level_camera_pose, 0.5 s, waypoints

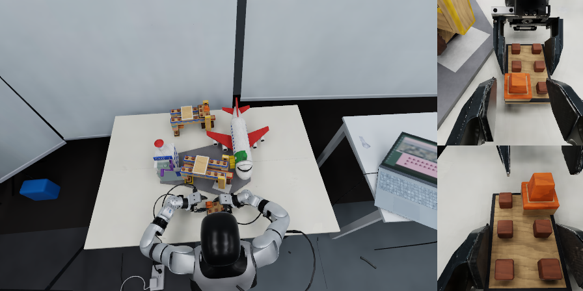R -38 1137 333, -85 50 -14, -16 0 99, 63. L -86 1097 340, 85 51 14, 17 -1 -99, 48. Camera 1153, -2 85 52, 100 2 0
R491784333415550486484500599063 L479774335585551514517499401048

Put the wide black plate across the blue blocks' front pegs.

R491784333415550486484501599051 L480775335585550514516500401038
